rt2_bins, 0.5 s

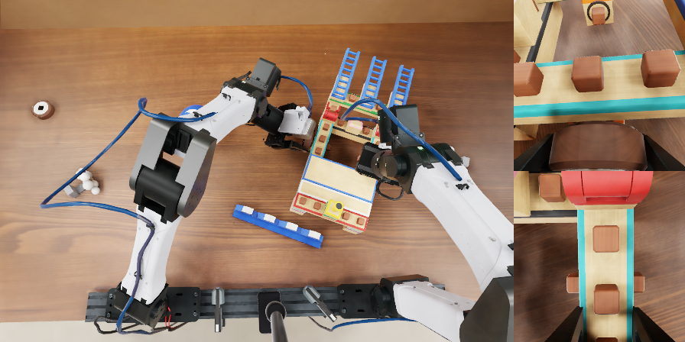R 293 -244 87, 31 -9 -94, -36 -93 -3, 31. L 368 -101 60, -24 -80 -55, -92 37 -13, 51. Camera 61 29 780, 30 -1 -95, -2 -100 0

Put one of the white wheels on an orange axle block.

0 128 127 128 128 128 128 255 128 127 129 131 139 129 66
